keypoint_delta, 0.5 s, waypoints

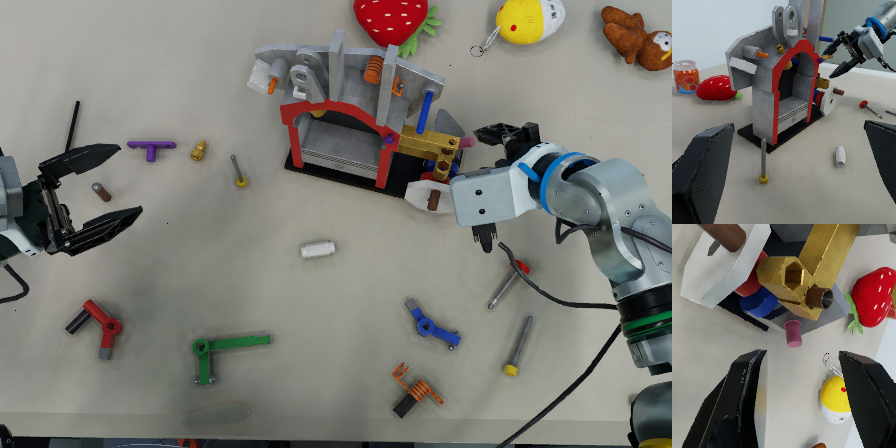R 164 556 299, -35 71 62, -28 -71 65, 42. L -213 504 241, 90 -3 44, 44 -6 -90, 73. Camera 663, 0 93 36, 100 0 0

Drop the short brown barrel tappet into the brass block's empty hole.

R499474471432485486485431534 L487512469464554593432557532
